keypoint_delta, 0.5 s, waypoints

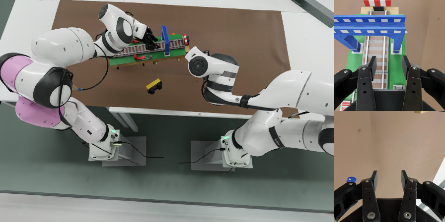R 221 848 513, 30 82 49, -2 -50 86, 45. L -48 878 672, 62 77 14, 20 2 -98, 46. Camera 1042, 1 95 30, 100 -1 0

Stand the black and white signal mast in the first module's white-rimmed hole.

R500500500500502496500498504 L531475515389546595368499568
